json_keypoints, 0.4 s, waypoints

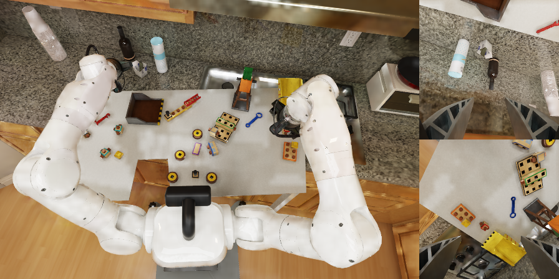R 334 -331 372, 32 -8 -94, 77 60 22, 72. L 615 298 380, 76 14 -63, -25 96 -8, 37. Camera -117 -39 1085, 48 -3 -88, -3 -100 2
{"right": {"points": [295.0, -321.9, 484.8, 298.4, -358.8, 361.7, 369.6, -303.7, 381.7]}, "left": {"points": [523.1, 281.3, 455.7, 607.7, 326.2, 377.9, 622.0, 270.8, 382.6]}}

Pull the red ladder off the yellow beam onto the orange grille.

{"right": {"points": [295.0, -321.8, 485.0, 298.9, -358.5, 362.1, 369.1, -304.0, 381.8]}, "left": {"points": [590.6, 217.9, 380.9, 687.7, 230.1, 305.8, 675.8, 174.9, 302.9]}}
